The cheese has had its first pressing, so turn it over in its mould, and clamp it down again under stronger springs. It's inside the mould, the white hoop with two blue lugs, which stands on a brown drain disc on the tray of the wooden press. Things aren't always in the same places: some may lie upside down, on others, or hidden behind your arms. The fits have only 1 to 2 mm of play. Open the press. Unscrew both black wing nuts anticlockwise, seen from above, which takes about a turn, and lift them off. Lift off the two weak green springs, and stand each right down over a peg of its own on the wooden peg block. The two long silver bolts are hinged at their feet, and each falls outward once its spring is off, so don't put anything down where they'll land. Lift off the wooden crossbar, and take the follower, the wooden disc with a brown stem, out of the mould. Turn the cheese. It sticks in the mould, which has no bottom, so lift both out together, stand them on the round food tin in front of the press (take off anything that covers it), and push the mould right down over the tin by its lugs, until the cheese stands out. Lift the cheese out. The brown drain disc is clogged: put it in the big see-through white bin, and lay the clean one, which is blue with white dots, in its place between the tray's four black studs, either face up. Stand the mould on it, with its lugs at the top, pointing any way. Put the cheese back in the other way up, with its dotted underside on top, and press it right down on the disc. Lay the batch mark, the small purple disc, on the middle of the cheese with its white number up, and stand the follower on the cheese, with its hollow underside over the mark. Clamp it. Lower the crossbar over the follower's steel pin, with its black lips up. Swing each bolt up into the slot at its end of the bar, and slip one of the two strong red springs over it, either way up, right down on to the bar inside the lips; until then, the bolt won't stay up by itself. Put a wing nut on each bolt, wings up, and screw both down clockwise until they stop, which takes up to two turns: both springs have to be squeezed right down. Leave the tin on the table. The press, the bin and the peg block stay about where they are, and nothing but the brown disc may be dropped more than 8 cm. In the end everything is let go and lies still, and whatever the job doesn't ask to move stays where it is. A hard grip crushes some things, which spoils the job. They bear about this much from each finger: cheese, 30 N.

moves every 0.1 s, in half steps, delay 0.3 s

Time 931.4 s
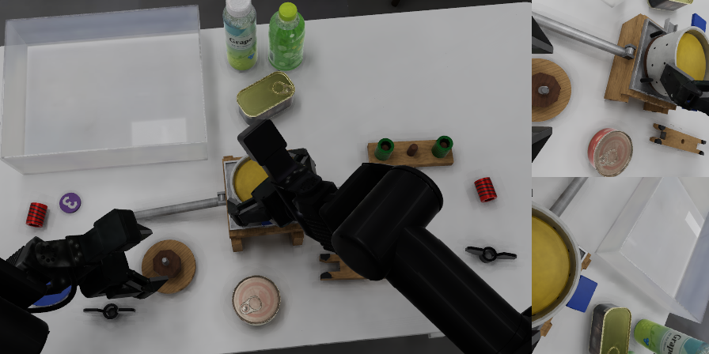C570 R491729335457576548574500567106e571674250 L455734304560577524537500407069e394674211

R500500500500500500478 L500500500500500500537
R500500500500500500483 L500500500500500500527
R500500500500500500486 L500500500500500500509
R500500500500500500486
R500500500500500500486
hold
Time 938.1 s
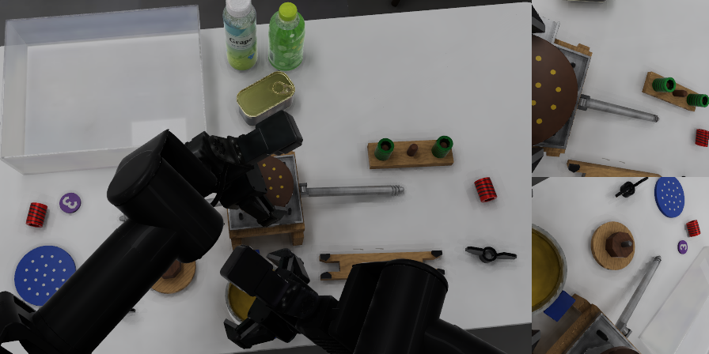C570 R488732292447580527545499589106e586676240 L498727333549585520538500408099e430671250

R505506494498442484500 L407466561515452489490
R507508495498442484500 L395490564513450489490
R503506494499442486500 L397496562511450489490
R506508499499466490500 L397496564513450489490
R506506503500490496500 L397494566513450487490
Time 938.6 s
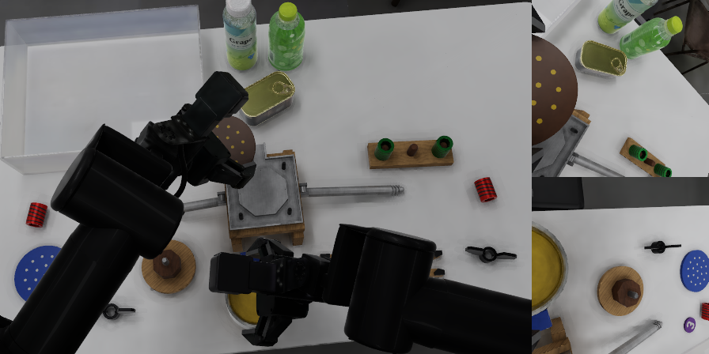C570 R487732289450586497493499600106e587661256 L478715347541577550572507431099e427674246

R504506500 L395496566513450487490e512504499
R504504498 L393496568513448489490e511496507
R504506498 L402514561513450489490
R504506498 L418528556515452489490
R502504498 L442562536511458489490
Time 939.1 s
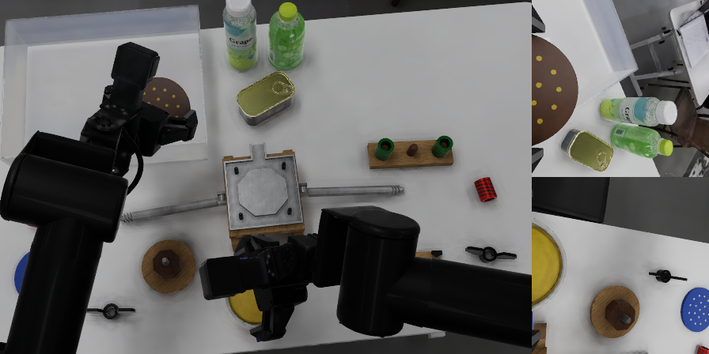C570 R487733289454588490478500598106e584655261 L454714362521568571594506466099e431677243

L459584524509464491490e519496508
L481572510503480494490e499492510
L490548503
L495510508
L500500504
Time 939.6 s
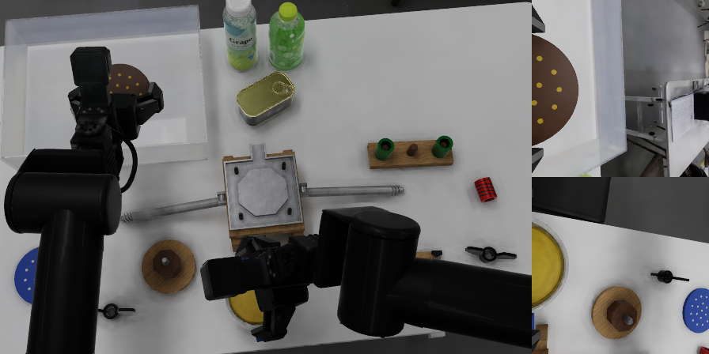C570 R487733289454588490478500598106e585655261 L437727373498559581600500503099e437677245

L502492504
L500492504
L500492504
L500494504
L500496504
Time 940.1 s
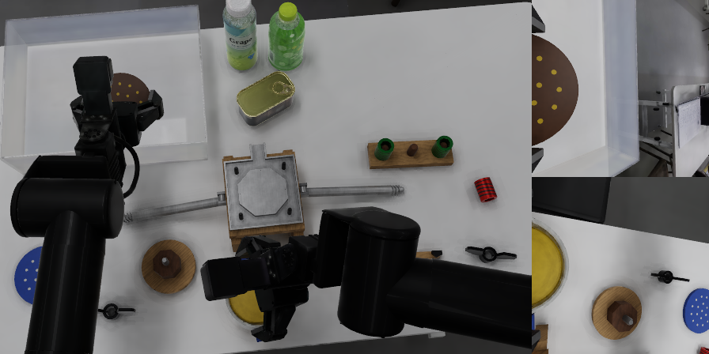C570 R487733289454588490478500598106e585655261 L436731373497559581600500504099e437676246

hold
hold
hold
hold
R500510500500502500500 L500500500500500500514
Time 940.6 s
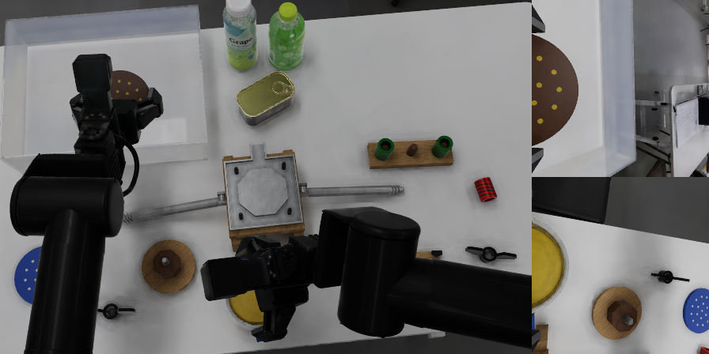C570 R487733289454588490478500598106e585656261 L436731374497559581600500504099e437676246

R500522502 L500500500500500500508
R500526502500504500500 L501486494500500500507
R498522500 L501474490e473506487
R498520500 L498470484e462508482
R496520500 L490474477
R496524500 L480494440496518504500
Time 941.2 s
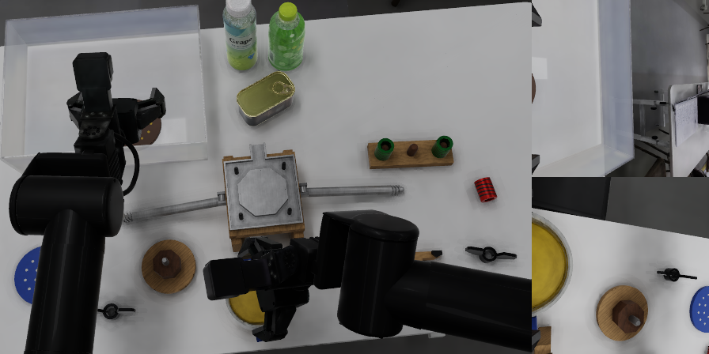C570 R488738289454588491481500598106e584657260 L437727373497558581600498504106e434677244

R498528498 L464514402492532503500
R500530496 L440534377487536507500
R500530496 L446534374487538507500
R502528496 L444536374489538509500
R502522496 L444540374489538509500
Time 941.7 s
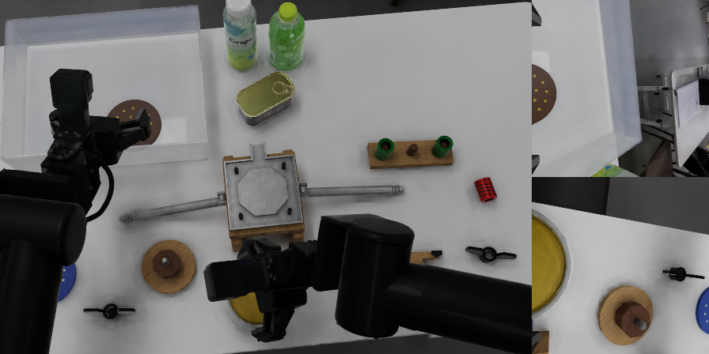C570 R487743290453588491480500598107e582659259 L432725357512561578599500485106e418680231

R502518496 L442548376487538507500
R502518498 L442552378487538507500
R502514498 L440558379487538509500
R500508498 L440562379487540509500
R502508498 L441562388487536507500
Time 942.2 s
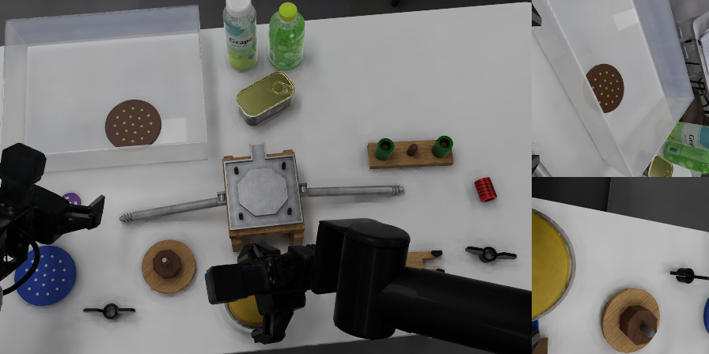C570 R487747289453588491480500598107e581661259 L421731331533567567589502455106e397676212

R502508498 L442562396487532507500
R502508498 L457546423489522505500
R502508498 L469532449492514503500
R502508498 L486514475496508502500
R502508498 L493508489
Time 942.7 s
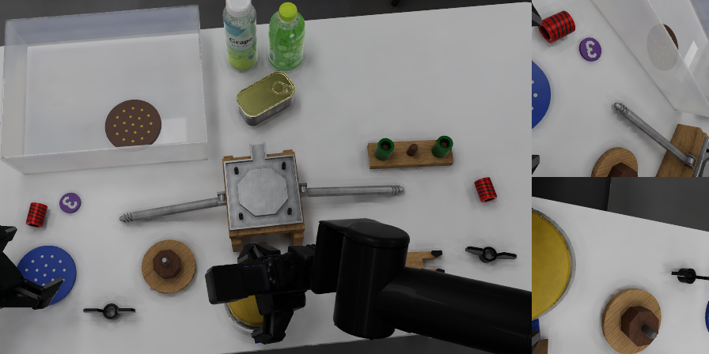C570 R487747289453588490480500598107e581661258 L408744304548574546569500427106e384665201

R502508498 L498504496
R502508498 L498504498
R502508498
R502508498
R502508498
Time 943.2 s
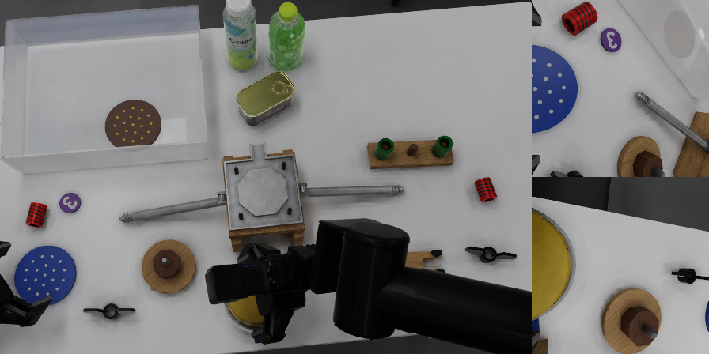C570 R487747289453588490480500598107e581661258 L406746301549575543566500425106e384664200

R502508498
R502508498
R502508498
R502508498
R502508498
R502508498
R504500498 L504512502
R506492501 L507524507
R508484503 L513534511
R506478505 L513538515
R500482504 L513534513
R498490504 L511528511
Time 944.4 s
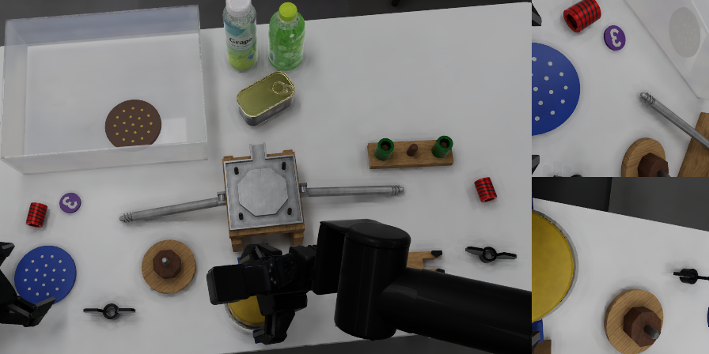C570 R488747289454588491481500598107e582661258 L407750301549576543566500425106e385666201

R496494502 L509520509
R498494502 L507516509
R498494502 L504508504
R498494502
R498496502
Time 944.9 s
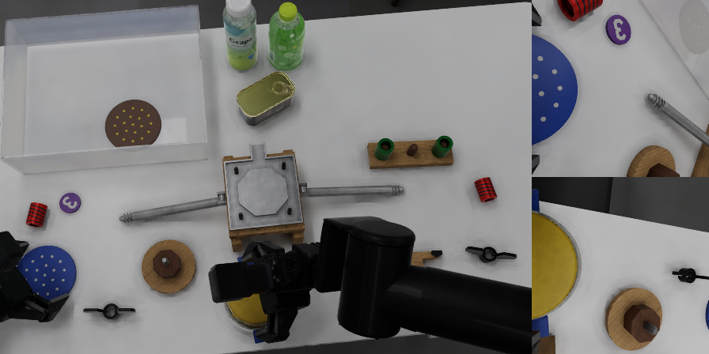C570 R489745289454588491480500598107e583660259 L409757304549576543566499425106e390671205

hold
hold
hold
R498500500500500500474 L500500500500500500478
R498500500500500500474 L500500500500500500478
R498500500500500500480 L500502500500498500482
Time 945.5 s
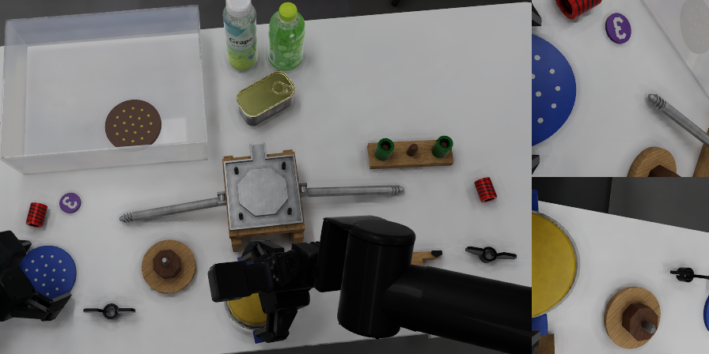C570 R489744290454588491481500598107e583660259 L410758304549575543566499425106e390672206

R500502500500500500493 L498506496500498502486
R500502500500500500493 L498506496498500500486
R500500500500500500493 L499506494498500500486
R498490500 L498490496
R500480500 L500476496
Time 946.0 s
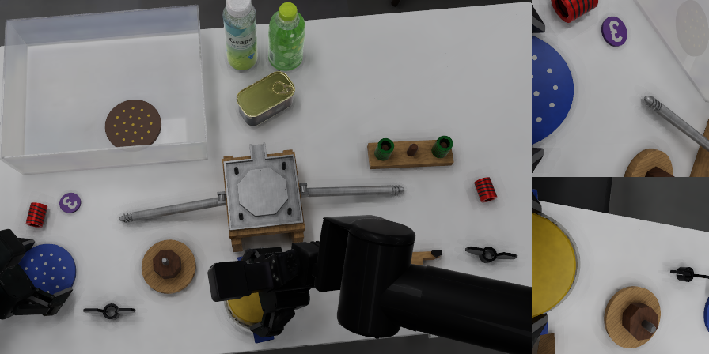C570 R489744290454588491481500598088e583659259 L410757305549575544566500425099e390671206

R498470502 L508452503
R500464504 L515438508502504500490
R500462504 L552430519502510500490
R500460504 L582430528500512500490
R525460511502514502490 L611440539502514500490
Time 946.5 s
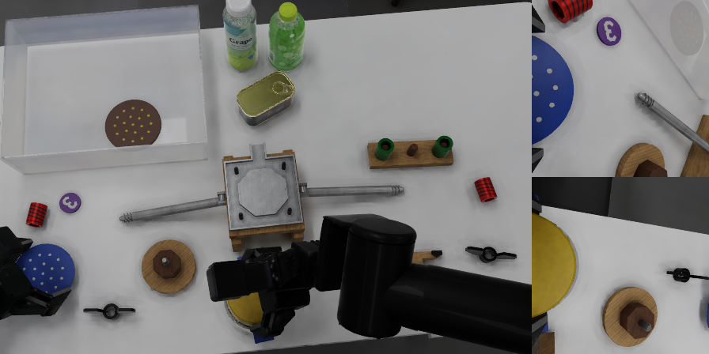C570 R489741289454588490481501598088e584658259 L411751305550575543566499425099e388669205

R549460517502526504490 L618454544504514500490
R582464524502542504490 L626462545502516498490
R594464525503550506490 L624462547502516498490
R606466527503554506490 L624460547504514498490
R606464527503556506490 L626462545502514498490
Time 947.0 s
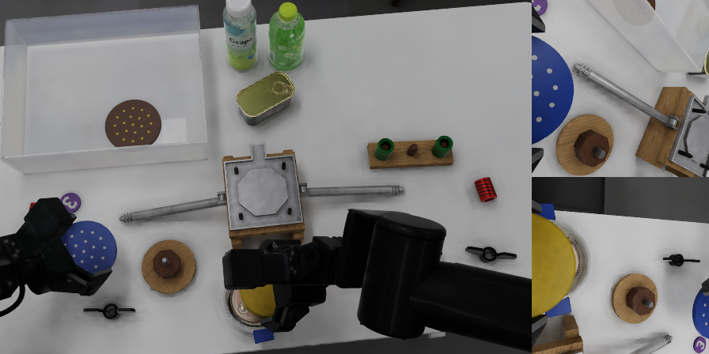C570 R498732292452588499498500600088e594656255 L436739312553576536557499418099e391670212

R610462529503558506490e566506418 L626462545502514498490
R614462529503560506490e561502416 L624462547502514498490
R618462530503560506490 L622462544502516498490
R622464530503560506490 L622462544502516498490e577506570
R613464531503556506490 L622470544502514498490e584502569
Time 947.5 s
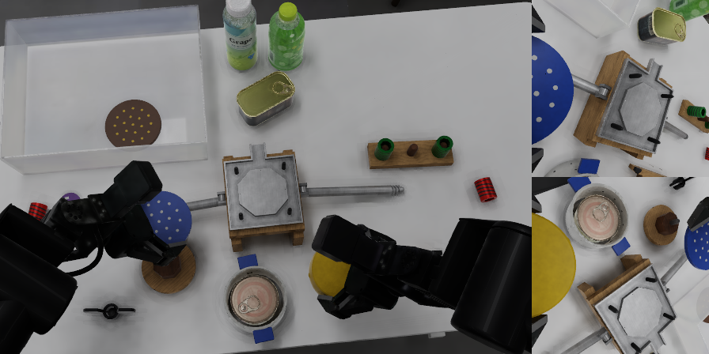C570 R525723299454585526548499588088e612655238 L466732322558576530547499412099e404674228

R606468527504552504490 L624480543502514498490
R574476521504538502490 L601500534502512500490
R551486513502524500490 L579510530502510500490
R521492506502510502490 L541512516
R512496505 L515500508
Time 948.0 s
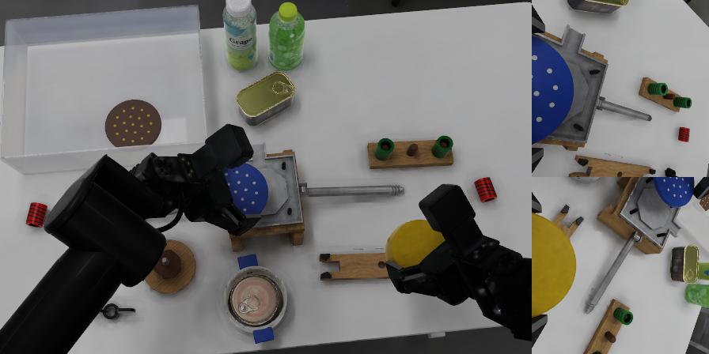C570 R550716305467582546581500559088e622650224 L492728330561576524537499407099e420675242

R502496502e498508496 L500496504
R502496502e496508498 L502496502
R498496502 L502496502
L502496502
L502496502
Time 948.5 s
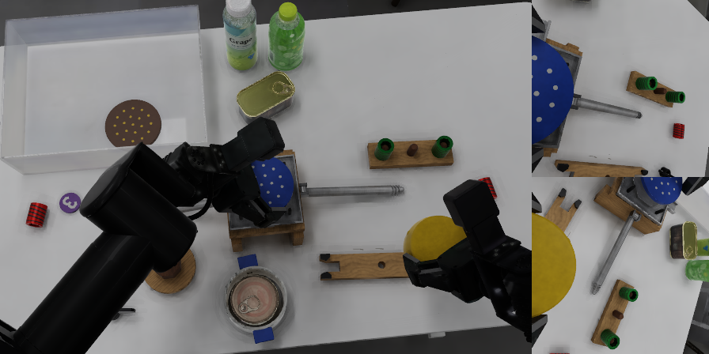C570 R554715306470582549585500553088e624648221 L500730333561576522534499406099e427673247

hold
hold
hold
hold
hold
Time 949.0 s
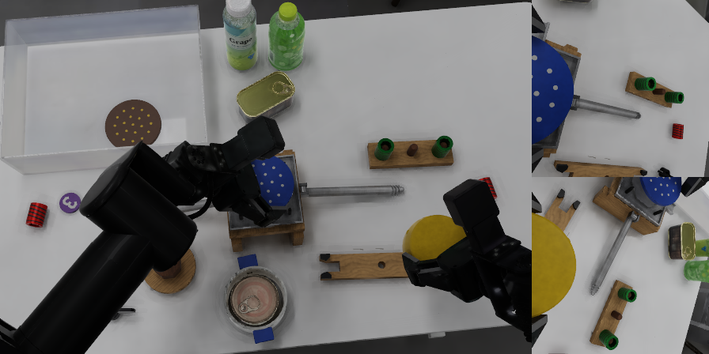C570 R554715306469582549585500553088e624648221 L500729333561576522534500406099e427673247

L498504496500500496490
L499510494501500492490
L497520492
L494522495
L496520498
L498520498
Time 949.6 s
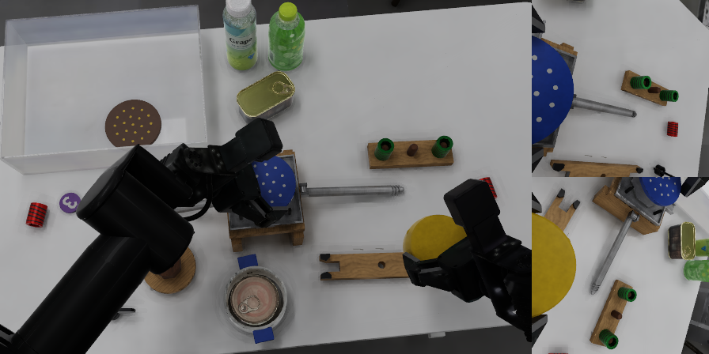C570 R554715306469582549585500553088e624649221 L500730332564573523534499406099e427674246

L500520498
L500520500
L502520500
L500518502e497492508
L500516500e495492508
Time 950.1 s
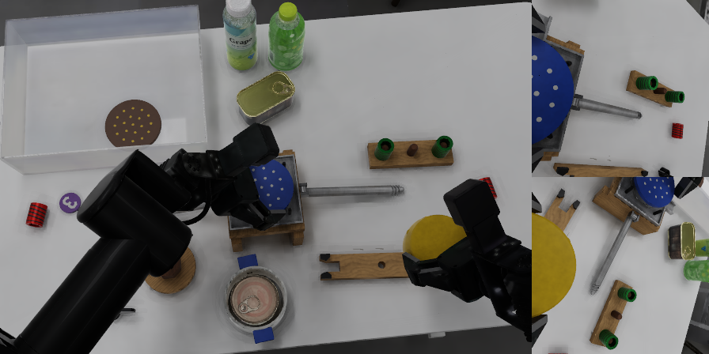C570 R554715306469582549585500553088e624649221 L500734333564573522534499406099e427675245

L496514500
L498510500
L498506500
hold
hold
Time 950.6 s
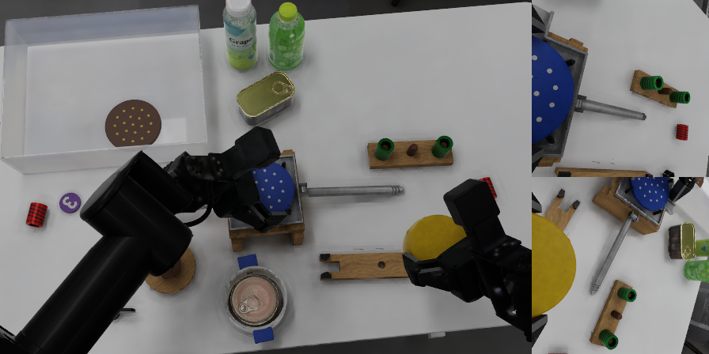C570 R554715306469582549585500553088e624649221 L500737333564573522534499406099e428674246

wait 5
L498502498500500502514
L500502498500500502508
L500500500500500500507
L500498502
hold
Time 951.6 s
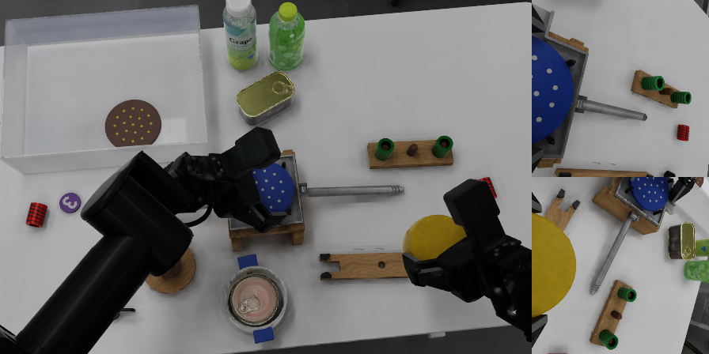C570 R554715306469582549585500553088e624649221 L500737333564574522534499406103e428674247

hold
hold
L496486498
L492472497
L490464495500498500500
L491462493500496500500
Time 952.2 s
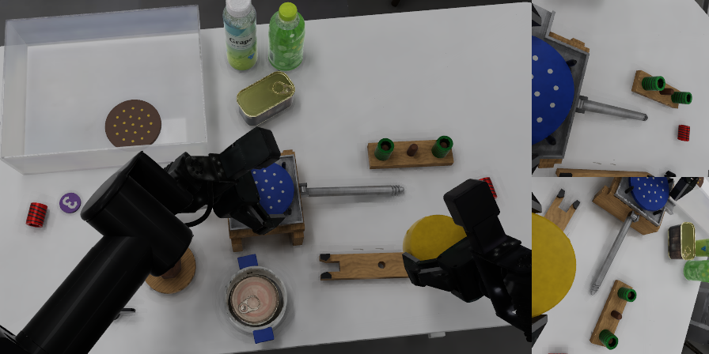C570 R554715306469582549585500553088e624649221 L500736333564574522534499406106e427674246

L492470457500474502500
L492480423500454502500
L501500394496452500500
L496516395496452498500
L498528395496448498500
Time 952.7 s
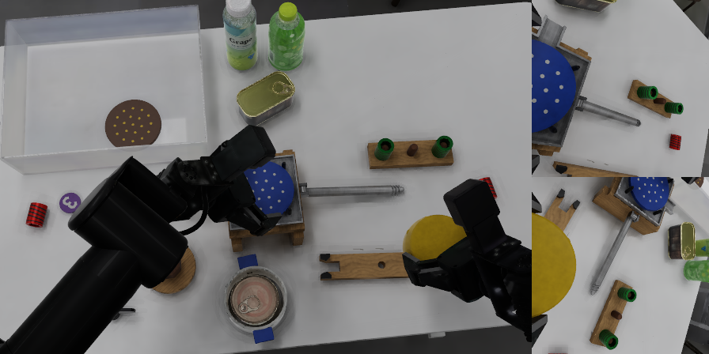C570 R554715306469582549585500553088e624649221 L497728326557575535551501414106e424679237

L497540393494446497500
L499546387492444497500e580542347
L497548385494442497500e580522343
L501538408494458497500
L503530432494472497500
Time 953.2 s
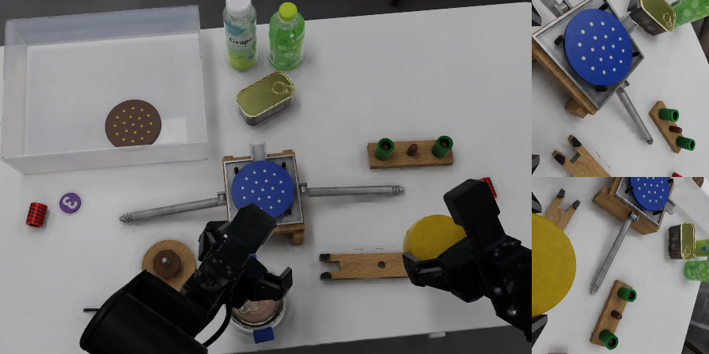C570 R554715306469582549585500553088e624649221 L494734304533575557585502448106e434693207

L499512470498486498500
L503506486e499498490
Le491500505
hold
hold
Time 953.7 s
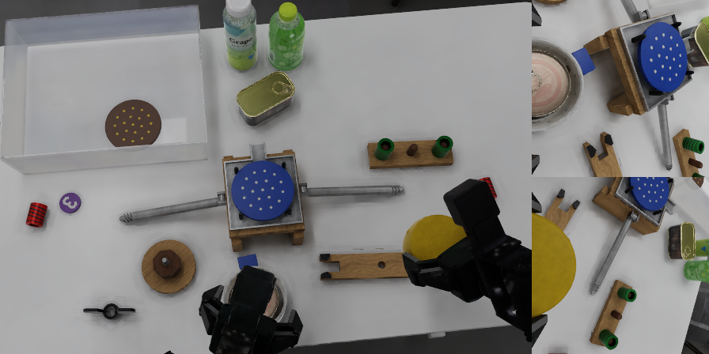C570 R554715306469582549585500553088e624649221 L494739290521576561595500468106e445694187

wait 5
L497512506
L493522511
L495530512
L497532514e474502523
L501532514e471502529
